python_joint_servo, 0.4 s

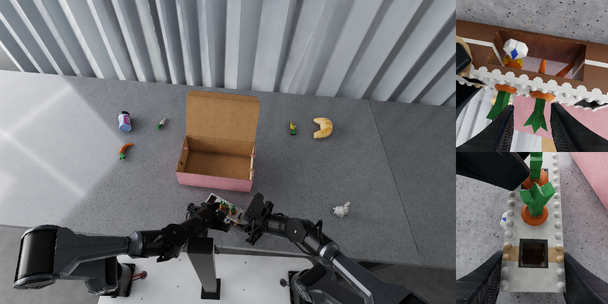R joints 34 61 -23 43 25 -63, 173 -99 43, 33 60 -73, 88 -47 1, 46. L joints -74 82 -41 69 26 70, 191 -22 79, 61 -52 -61, 49 84 -22, 32. Camera -100 -31 834, 56 -1 -83, 3 -100 3
right.servo_j([0.599, 1.066, -0.405, 0.746, 0.441, -1.094])
right.gripper.move(0.046)
left.servo_j([-1.293, 1.436, -0.712, 1.208, 0.460, 1.230])
left.gripper.move(0.032)

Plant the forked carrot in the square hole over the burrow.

right.servo_j([0.600, 1.072, -0.404, 0.744, 0.453, -1.096])
right.gripper.move(0.000)
left.servo_j([-1.350, 1.338, -0.702, 1.082, 0.574, 1.345])
left.gripper.move(0.033)
